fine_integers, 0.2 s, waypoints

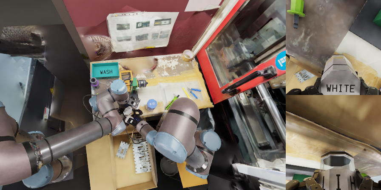R 275 -9 28, 70 41 -58, -50 86 0, 67. L 277 -8 72, -17 -10 -98, 51 -86 0, 69. Camera 63 10 982, 32 -15 -94, -17 -98 10
27459,-928,2828,-5731,21310,2957,6739,27704,-774,7249,29648,8127,-3022,6886

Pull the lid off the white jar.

27392,-1051,2574,-5788,21373,2935,2676,27704,-774,9249,29678,8000,-3190,2830
